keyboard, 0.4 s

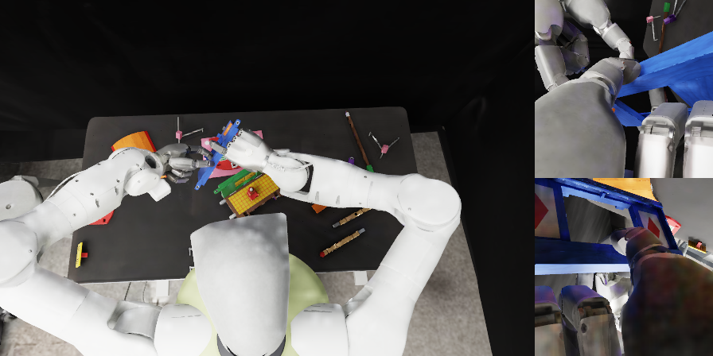R -109 910 402, -52 70 48, 58 71 -40, 32, tips -42 -72 200, -39 -110 199, -20 -74 103, 1 -77 96, 20 -84 87. L -140 928 373, 94 33 -12, -19 77 60, 17, tips -42 80 196, -41 106 197, -20 74 102, 0 76 96, 18 82 86. Camera 1217, 1 94 33, 100 -1 0

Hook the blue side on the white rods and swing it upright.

R> a2 r2 k1 q4 l10 z2 L> x17
